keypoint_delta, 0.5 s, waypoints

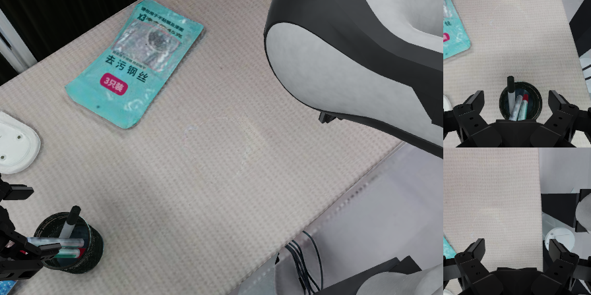R 106 502 288, 4 100 -5, 56 -6 -83, 85. L -246 603 143, 42 87 26, 54 0 -84, 85. Camera 790, 0 92 38, 100 0 0

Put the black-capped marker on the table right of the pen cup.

L498507505499500499500500500
